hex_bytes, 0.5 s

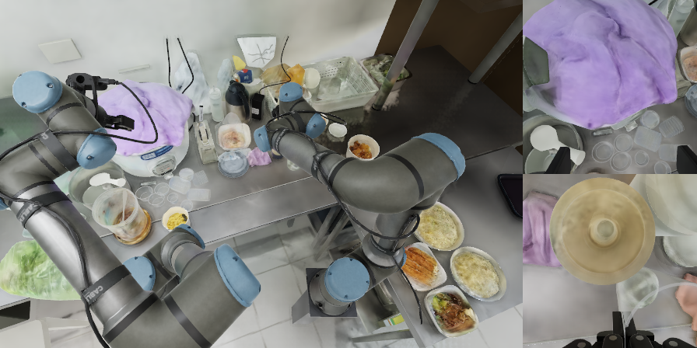R 133 941 706, 8 100 1, 96 -8 26, 4. L -409 637 546, -3 87 49, 100 2 2, 88. Camera 1070, 2 85 53, 100 -2 0

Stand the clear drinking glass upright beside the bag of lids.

6B44E0602800800800FFF800800800800800800000
